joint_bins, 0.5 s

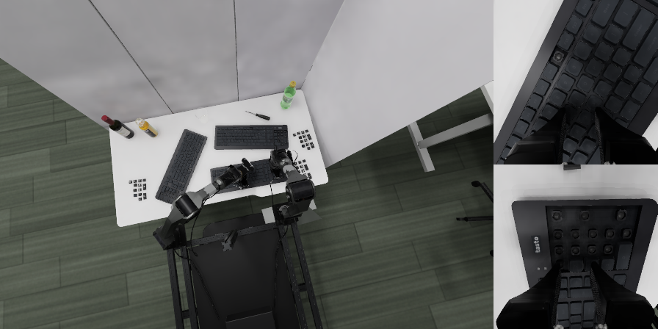R joints 3 100 -46 0 45 95, 252 -293 34, -4 0 -100, -100 2 4, 30. L joints -62 128 -93 3 49 -1, 241 -104 26, 8 -13 -99, -86 -50 0, 31. Camera 49 -102 1230, 20 -4 -98, -19 -98 0

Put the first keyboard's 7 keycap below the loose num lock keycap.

128 132 133 128 119 128 82 128 128 128 128 128 128 81
